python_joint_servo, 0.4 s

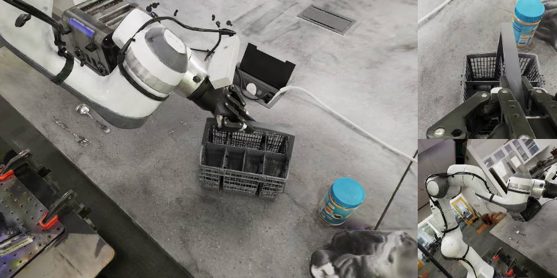R joints -10 21 -28 -118 -89 168 -68, 564 -409 212, 35 -66 -67, -88 -47 1, 18. Camera 153 -614 750, 47 38 -80, 62 -78 0
arm.servo_j([-0.167, 0.370, -0.493, -2.053, -1.561, 2.926, -1.178])
arm.gripper.move(0.018)

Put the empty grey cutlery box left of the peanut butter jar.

arm.servo_j([-0.171, 0.397, -0.502, -2.027, -1.595, 2.922, -1.111])
arm.gripper.move(0.000)
